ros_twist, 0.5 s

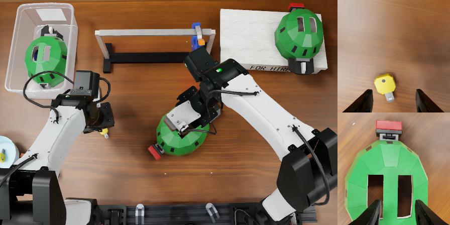R 258 -17 127, -16 39 -91, 77 62 13, 34. L 277 229 58, 16 -3 -99, 23 -97 6, 42. Camera 30 32 894, 31 -1 -95, -2 -100 0

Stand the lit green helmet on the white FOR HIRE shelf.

right_twist: {linear: {x: 0.000, y: 0.000, z: -0.001}, angular: {x: 0.00, y: 0.00, z: 0.00}}
right_gripper: {position: 0.034}
left_twist: {linear: {x: 0.003, y: -0.001, z: 0.001}, angular: {x: 0.01, y: -0.01, z: -0.01}}
left_gripper: {position: 0.042}
